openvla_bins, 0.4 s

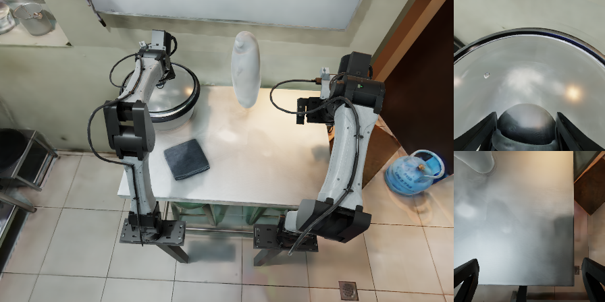R 253 -98 714, -1 3 100, 100 5 1, 98. L -264 -282 948, -34 -10 94, 89 -37 28, 55. Camera 877, 2 -49 -87

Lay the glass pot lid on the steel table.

128 128 128 128 128 128 255 128 124 122 128 128 125 36
